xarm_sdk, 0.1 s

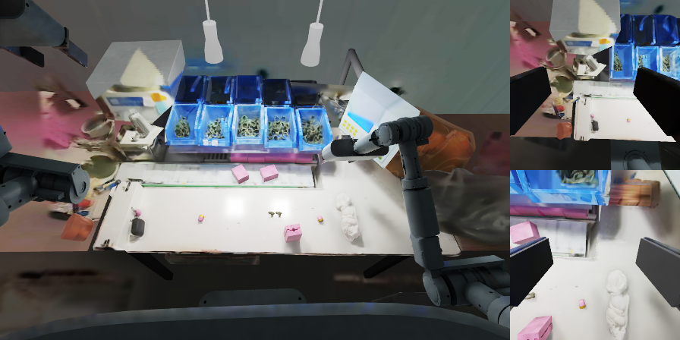R 578 -298 202, 47 1 -88, 1 -100 -1, 88. L 600 408 558, 57 1 -82, -1 -100 -1, 88. Base. Head -2 54. Camera 77 -3 853, 58 -2 -82, -3 -100 0
right.set_servo_cartesian([577.8, -298.2, 202.2, -179.5, -28.0, 0.5])
right.set_gripper_position(848)
left.set_servo_cartesian([600.4, 408.4, 558.4, -179.2, -34.5, -0.8])
left.set_gripper_position(848)
base.move(0.0, 0.0, 0.0)
head.move(-1.7, 54.3)

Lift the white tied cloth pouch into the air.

right.set_servo_cartesian([529.2, -315.9, 176.8, -179.9, -26.8, 1.0])
right.set_gripper_position(850)
left.set_servo_cartesian([600.4, 408.4, 558.4, -179.1, -34.4, -0.8])
left.set_gripper_position(846)
head.move(-1.7, 54.2)
